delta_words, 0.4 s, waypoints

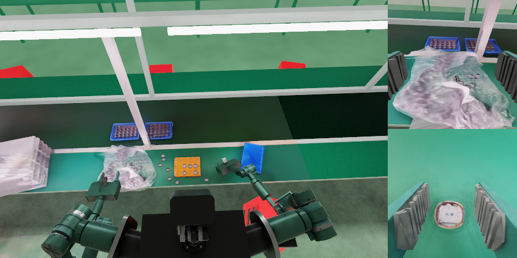R 191 1414 670, -28 75 59, 90 0 43, 40. L -483 1156 478, -3 36 93, 100 -4 5, 80. Camera 1440, 0 82 57, 100 1 0

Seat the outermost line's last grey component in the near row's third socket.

R right 1 tipaway 0 close 40 L right 0 tipaway 0
